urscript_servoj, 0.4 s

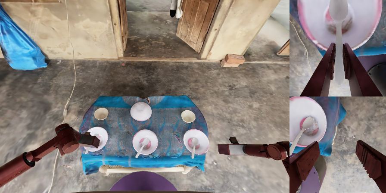R joints 85 -60 -81 -116 30 87 6, 332 -441 154, 32 -1 -95, -1 -100 0, 56. L joints 69 63 -38 -106 -24 89 -44, 366 312 101, 12 -1 -99, -14 -99 0, 10. Base. Camera 105 -1 904, 61 -1 -79, 0 -100 1
servoj([1.4754, -1.0450, -1.4129, -2.0193, 0.5264, 1.5118, 0.1015]) # right
rq_move(100) # right
servoj([1.1992, 1.0969, -0.6702, -1.8479, -0.4216, 1.5542, -0.7756]) # left
rq_move(226) # left
set_base([0.000, 0.000, 0.0000])

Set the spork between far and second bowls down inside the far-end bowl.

rq_move(102) # right
servoj([1.2196, 1.1022, -0.6525, -1.7821, -0.3995, 1.4804, -0.7668]) # left
rq_move(255) # left
set_base([0.000, 0.000, 0.0004])
